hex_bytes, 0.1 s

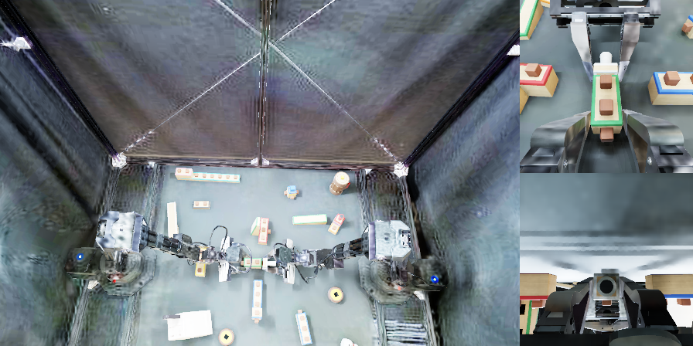R 51 1228 243, -87 50 2, -3 0 -100, 30. L -22 1230 244, 81 58 -2, -3 0 -100, 31. Camera 1246, 2 90 44, 100 -2 0

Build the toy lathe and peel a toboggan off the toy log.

7FD804806800800800FFF7FF8077FE800800800FFF
